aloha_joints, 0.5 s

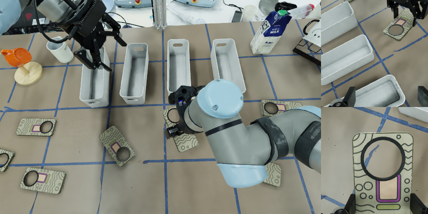R joints 108 -85 125 -139 -83 -4, 402 -62 102, 11 18 -98, 38 -92 -13, 77. L joints -89 -106 -83 -89 61 -236, 580 128 282, -10 -49 -87, -87 46 -16, 88. Camera 224 -14 693, 42 4 -91, -2 -100 -5
[-1.545, -1.843, -1.442, -1.552, 1.070, -4.122, 1.00, 1.891, -1.484, 2.174, -2.426, -1.444, -0.063, 0.88]

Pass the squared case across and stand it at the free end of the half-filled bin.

[-1.584, -1.621, -1.778, -1.337, 0.828, -4.627, 1.00, 1.621, -1.536, 2.081, -2.270, -0.912, -1.170, 0.43]
